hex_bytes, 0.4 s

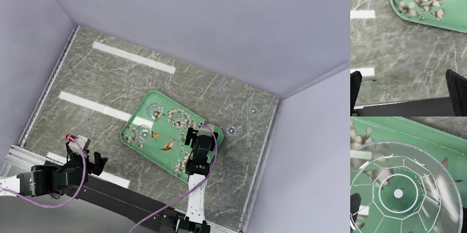R 119 1058 88, 14 68 72, 98 0 -20, 79. L -313 906 -3, 37 71 59, 92 -20 -34, 86. Camera 1121, 0 99 17, 100 0 0

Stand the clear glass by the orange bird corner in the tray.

7A280285D7EC80C7F9905800800800800800800000
